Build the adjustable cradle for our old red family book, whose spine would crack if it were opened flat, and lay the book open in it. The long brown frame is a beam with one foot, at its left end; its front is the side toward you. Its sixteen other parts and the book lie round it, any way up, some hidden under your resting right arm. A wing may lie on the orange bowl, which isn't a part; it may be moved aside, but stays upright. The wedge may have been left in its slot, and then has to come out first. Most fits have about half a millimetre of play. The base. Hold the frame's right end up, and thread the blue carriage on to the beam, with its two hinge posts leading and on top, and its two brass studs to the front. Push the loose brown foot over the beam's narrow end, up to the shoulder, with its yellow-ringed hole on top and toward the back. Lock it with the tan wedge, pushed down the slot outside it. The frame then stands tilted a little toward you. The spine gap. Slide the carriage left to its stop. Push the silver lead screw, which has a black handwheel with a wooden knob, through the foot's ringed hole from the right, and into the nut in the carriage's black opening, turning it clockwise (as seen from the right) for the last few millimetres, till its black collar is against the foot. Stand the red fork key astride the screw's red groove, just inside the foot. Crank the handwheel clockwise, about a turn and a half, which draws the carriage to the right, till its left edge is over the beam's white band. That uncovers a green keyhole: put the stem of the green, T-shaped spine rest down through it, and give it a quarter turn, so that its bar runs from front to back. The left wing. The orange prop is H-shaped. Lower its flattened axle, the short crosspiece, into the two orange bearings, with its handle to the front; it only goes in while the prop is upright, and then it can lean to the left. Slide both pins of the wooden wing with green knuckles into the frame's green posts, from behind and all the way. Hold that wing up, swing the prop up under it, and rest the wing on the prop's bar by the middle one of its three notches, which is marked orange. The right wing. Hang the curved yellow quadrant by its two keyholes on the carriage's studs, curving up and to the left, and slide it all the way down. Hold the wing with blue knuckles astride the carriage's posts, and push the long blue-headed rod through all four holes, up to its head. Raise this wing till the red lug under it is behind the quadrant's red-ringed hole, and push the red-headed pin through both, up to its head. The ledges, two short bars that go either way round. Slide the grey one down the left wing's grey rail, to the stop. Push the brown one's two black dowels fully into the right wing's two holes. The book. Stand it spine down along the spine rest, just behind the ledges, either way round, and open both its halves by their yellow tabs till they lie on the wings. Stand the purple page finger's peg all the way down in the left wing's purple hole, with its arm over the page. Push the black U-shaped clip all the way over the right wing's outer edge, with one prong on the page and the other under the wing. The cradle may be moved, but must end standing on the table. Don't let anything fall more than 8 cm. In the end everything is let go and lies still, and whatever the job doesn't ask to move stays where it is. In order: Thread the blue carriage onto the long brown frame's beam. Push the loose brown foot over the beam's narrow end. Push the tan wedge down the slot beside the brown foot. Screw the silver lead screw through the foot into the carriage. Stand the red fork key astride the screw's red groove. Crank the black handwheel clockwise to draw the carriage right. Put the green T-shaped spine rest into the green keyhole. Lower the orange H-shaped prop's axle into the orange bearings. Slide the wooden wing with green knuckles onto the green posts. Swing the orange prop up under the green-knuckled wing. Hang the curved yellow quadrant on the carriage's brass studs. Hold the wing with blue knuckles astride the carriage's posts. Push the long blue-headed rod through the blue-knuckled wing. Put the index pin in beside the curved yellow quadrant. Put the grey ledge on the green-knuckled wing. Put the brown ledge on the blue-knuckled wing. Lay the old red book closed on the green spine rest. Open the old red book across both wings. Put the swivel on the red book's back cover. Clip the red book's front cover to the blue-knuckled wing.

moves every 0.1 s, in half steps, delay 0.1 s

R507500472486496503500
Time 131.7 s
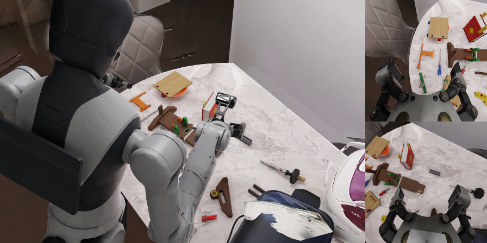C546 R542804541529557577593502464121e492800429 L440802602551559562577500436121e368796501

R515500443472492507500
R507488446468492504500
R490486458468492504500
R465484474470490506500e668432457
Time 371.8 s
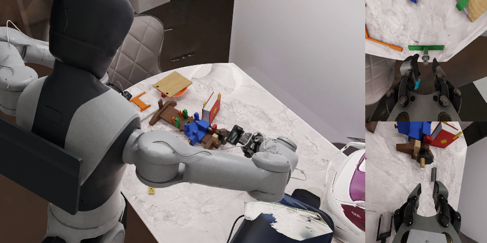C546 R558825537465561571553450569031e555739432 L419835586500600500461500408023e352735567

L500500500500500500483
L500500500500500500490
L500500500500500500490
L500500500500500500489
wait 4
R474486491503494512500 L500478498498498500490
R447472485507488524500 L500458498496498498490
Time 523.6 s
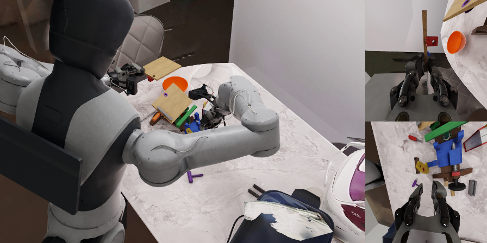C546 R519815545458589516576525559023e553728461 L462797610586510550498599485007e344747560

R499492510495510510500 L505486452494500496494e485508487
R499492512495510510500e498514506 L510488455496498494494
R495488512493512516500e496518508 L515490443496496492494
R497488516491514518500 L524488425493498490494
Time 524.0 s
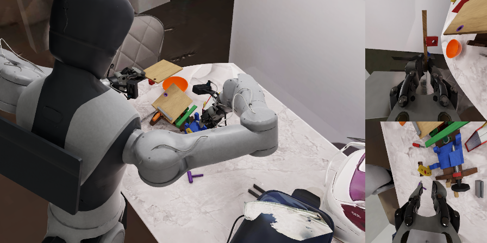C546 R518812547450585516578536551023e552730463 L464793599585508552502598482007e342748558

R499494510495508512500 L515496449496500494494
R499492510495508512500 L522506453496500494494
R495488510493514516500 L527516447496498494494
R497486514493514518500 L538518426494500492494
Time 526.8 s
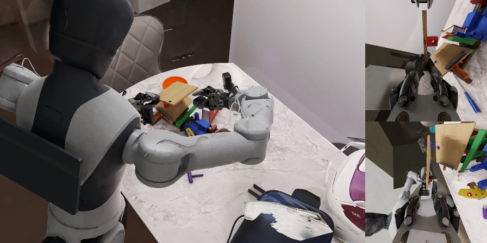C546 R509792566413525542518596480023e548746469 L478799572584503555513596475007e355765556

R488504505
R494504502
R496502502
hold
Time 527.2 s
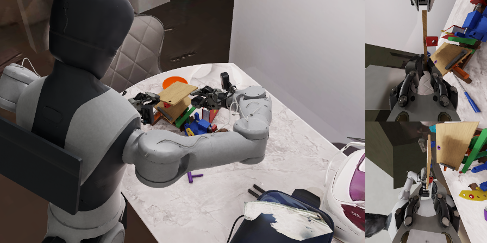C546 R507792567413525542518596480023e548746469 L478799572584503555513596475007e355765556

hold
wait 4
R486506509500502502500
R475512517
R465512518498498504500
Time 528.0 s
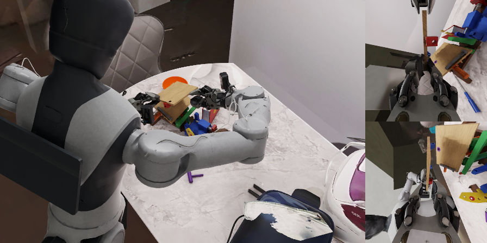C546 R506793568413525543517596480023e547747470 L478799572584503555513596475007e355765556

R471508516
R479506513
R485504511
R486502509
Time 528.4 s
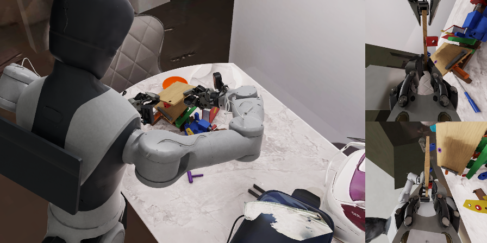C546 R500795571412524542516596479023e545748473 L478799572584503555513596475007e355765556

R486502507
R486502507
R486502505
R486504505
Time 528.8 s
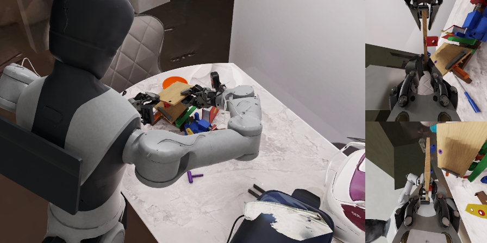C546 R498795572412524542516596479023e544749474 L478799572584503555513596475007e355765556

R490502505
R494500502
hold
hold
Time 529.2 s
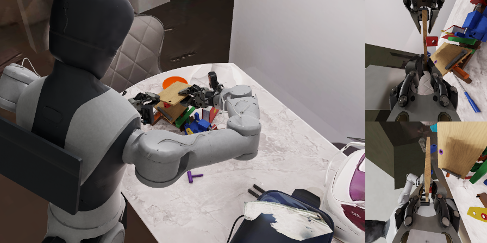C546 R496796573412524542516596479023e544749475 L478799572584503555513596475007e355765556

hold
R500500500500500502476
R500500500500500502476
R500500498500500500488
R500500498500500500493
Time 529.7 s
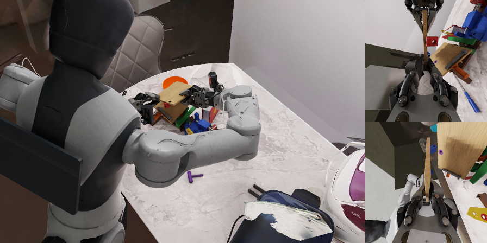C546 R496796573412523542515597479008e543749475 L478800572584503555513596475007e355765556

R500498498500500500493
R500498500500500500493
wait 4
L500500500500500500519
L500500500500500500519
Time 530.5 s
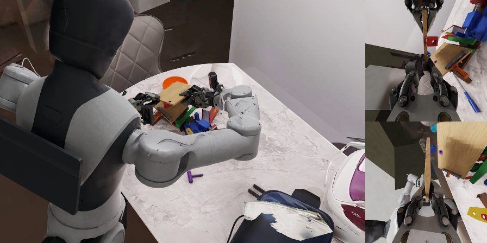C546 R496796573412523542515597479008e544749475 L478799572584503555513596475009e355765556

L500502500500500500514
hold
hold
hold
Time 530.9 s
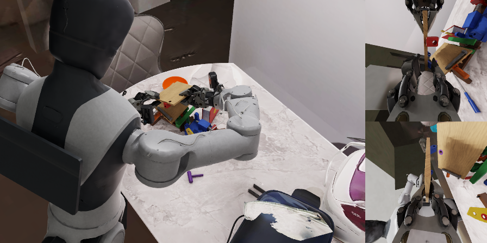C546 R496796573412523542515596479008e544749475 L478799572584503555513596475024e355765556

R525494487500498492493 L483500491
R553488473501496482493 L469500482
R561486475503498482493 L467504480
R559500473501498482493 L481516477497502512500
R558516467499498482493 L491524472493502522500
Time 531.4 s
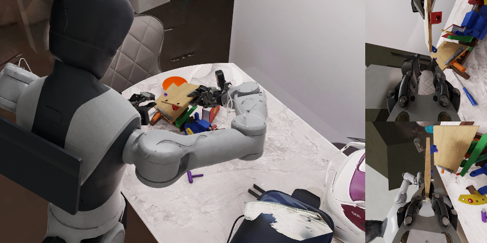C546 R505795569414532540526594480008e547745472 L474800569584504555511596475024e352764555

R557518471499498484493 L497520476493502520500
R555526471499498484493 L505520480495502520500
R559532471499498484493 L511526481493502524500
R555532471499500486493 L513520481493504522500
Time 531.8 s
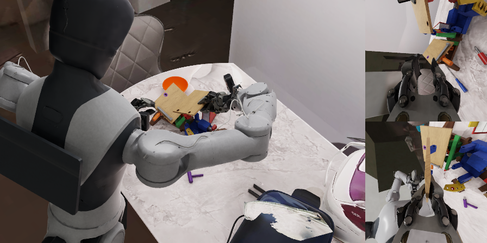C546 R515799562418543538538590480008e549743468 L474805565582521553495596471024e352763556

R543544480499500488493e500518492 L517522479493504526500
R535558484499498488493e492526502 L519532477492504532500
R510552497 L525528475492504532500
R489538511 L523528477492504532500
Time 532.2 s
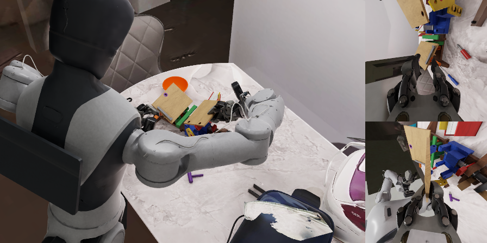C546 R524808558422550537546587481008e549745468 L477813560576542549472590466024e358764558

R486520509 L525528477492504532500e548518503
R496510502 L523530479492502532500e554520499
R500504500 L523532477490502533500
L523534477492504534500
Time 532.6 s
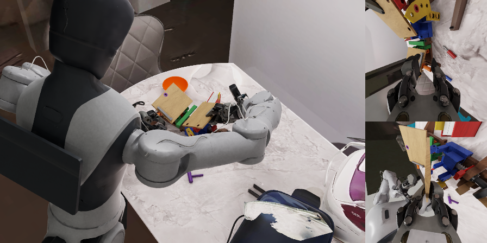C546 R522811560421550536546586481008e547747470 L481821555564564543450577461024e369766559

L523528483494504530500
L519522485495502524500
L513518489495502520500
L510510493497502512500
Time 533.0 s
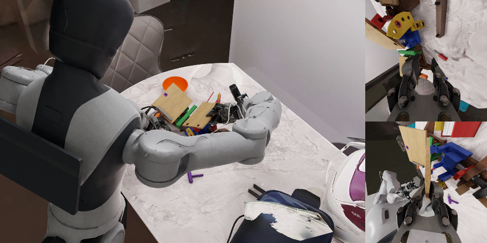C546 R522812560422550536546586480008e547747470 L484827551550578538433562459024e381768559

L508508498499500510500
L506510496499500512500
L508508496499500510500
L506508496499500510500
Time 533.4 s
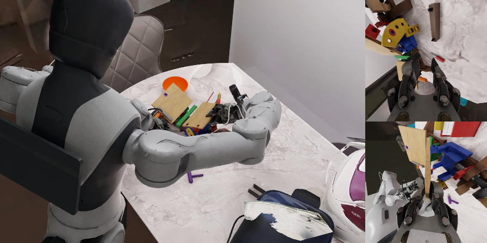C546 R522812559422550536546586480008e547747470 L485830549543583536428555458024e386769558

L506510496499502510500
L506508496499502510500
L504508498498500508500
L504502500
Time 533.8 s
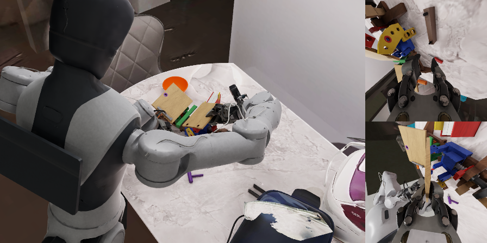C546 R522812559422550536546586480008e547747470 L486832548537586534424550458024e390769557

Re500492506 Le506490506
Re500492506 Le504490506
hold
R500494504
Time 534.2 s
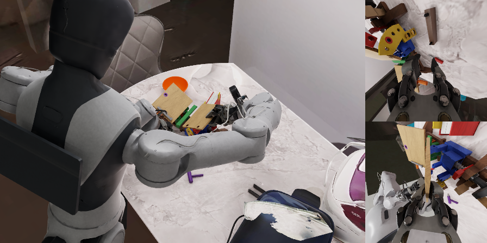C546 R522813559422550536546586480008e547746470 L487832548537587534424549458024e392768557

R500496504
R500496502
R502498502
hold
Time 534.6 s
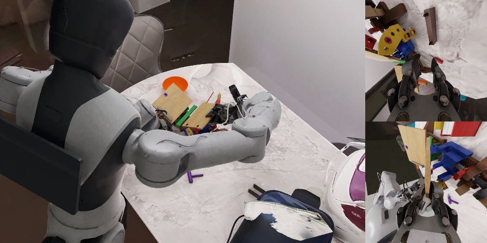C546 R522812559421550536546586480008e547746470 L487832548536587534424549458024e392768558

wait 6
R502502502496500502493
R502502504494498504493
R502506506494498504493
R500506508494498502493
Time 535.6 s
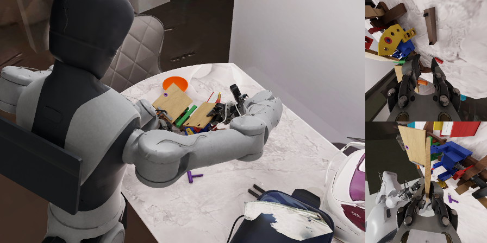C546 R523812560420550534545587479008e545747473 L487832548536587534424549458024e392768558

R500506508494496502493
R498506508494496504493
R496510506
R494510504
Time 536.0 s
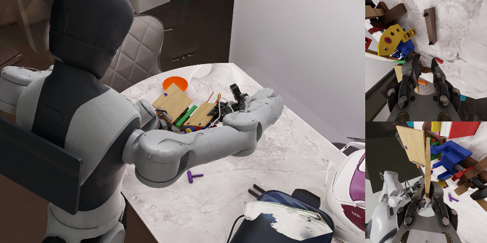C546 R523812561419549530544587476008e541749479 L487832548536587534424549458024e392768558

R496510502
R496510504
R494508498
R492506494502502500493
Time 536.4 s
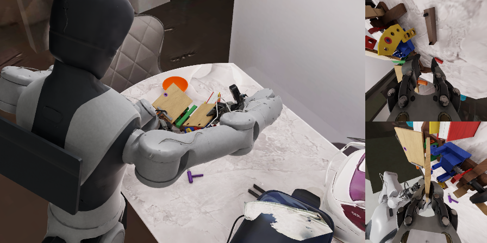C546 R522814562418549530544587476008e540750480 L487832548536587534424549458024e392768558

R494506492504504498493
R498506492504504496493
R498506494504502496493e517484481
R498506494504504496493
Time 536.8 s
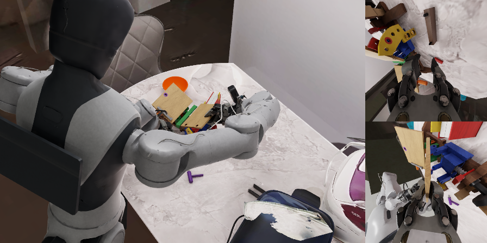C546 R521815562420549534544587478008e543749476 L487832548536587534424549458024e392768558

R498510494
R496512496502502498493
R496514498
R496514498502502498493
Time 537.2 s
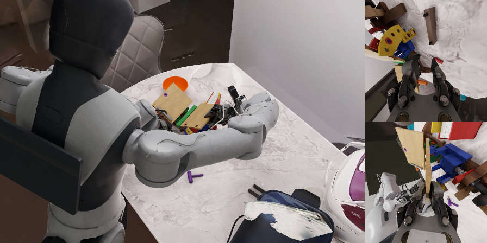C546 R521815562421550536545587480008e545747474 L487832548536587534424549458024e392768558

R496514498
R496514494
R498516496
R496520496
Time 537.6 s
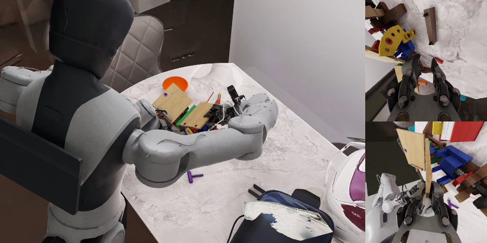C546 R520815562422549538546587481008e545747473 L487832548536587534424549458024e392768558

R498518496
R498518494
R502516492
R502516492
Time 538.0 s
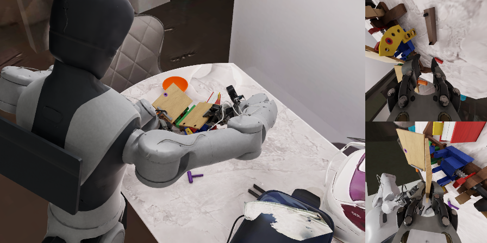C546 R519816563421549538545587481008e545748474 L487832548536587534424549458024e392768558

R502516492
R502514492
R502514492
R502516492
R502514492
R502514492
R502514492
R502514492
R502514492
R504514492
R504512492
R504512492
R502512494
R502512494
R505506490496500496492
R507500488496502494492
R509494483498502492492
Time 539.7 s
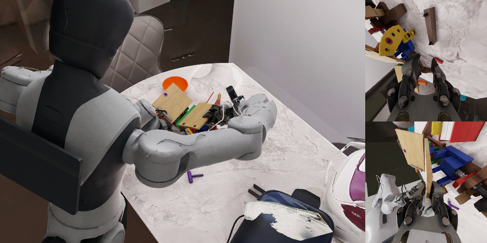C546 R519816563422550538546587480008e545747473 L487832548536587534424549458024e392768558

R511490483498502494492
R511490485498502494492
R509486489500504494493
R502482498
